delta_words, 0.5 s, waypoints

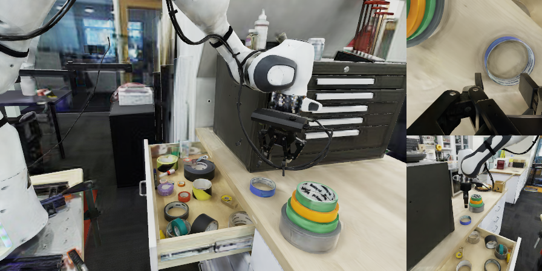R 236 320 620, -1 100 2, -79 -2 62, 41. Camera 439, 1 36 93, 100 -4 0

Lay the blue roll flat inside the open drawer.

R right 5 down 40 away 6 tipnear 1 open 1
